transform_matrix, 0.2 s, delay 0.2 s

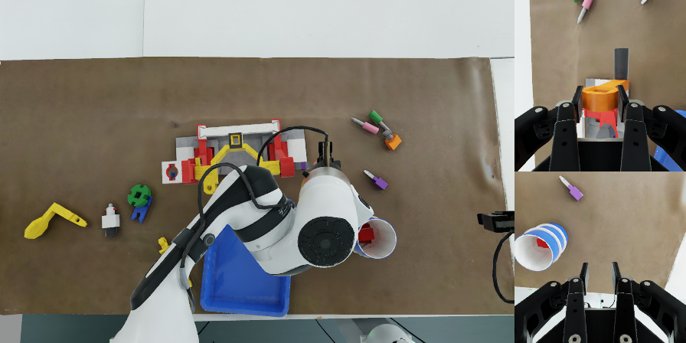R 429 -454 307, -1 0 -100, 9 -100 0, 32. L 558 -159 201, 43 -22 -88, -90 -7 -42, 40. Camera 459 2 858, 12 0 -99, -1 -100 0
right matrix: 0.996 0.090 -0.006 0.429 0.090 -0.996 0.000 -0.454 -0.006 -0.001 -1.000 0.307; gripper: 0.032
left matrix: -0.036 -0.904 0.426 0.558 -0.972 -0.066 -0.223 -0.159 0.230 -0.422 -0.877 0.201; gripper: 0.040

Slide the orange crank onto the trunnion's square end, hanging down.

right matrix: 0.996 0.091 -0.007 0.429 0.091 -0.996 0.001 -0.454 -0.007 -0.002 -1.000 0.307; gripper: 0.033
left matrix: -0.046 -0.905 0.423 0.550 -0.972 -0.057 -0.229 -0.145 0.231 -0.421 -0.877 0.202; gripper: 0.000
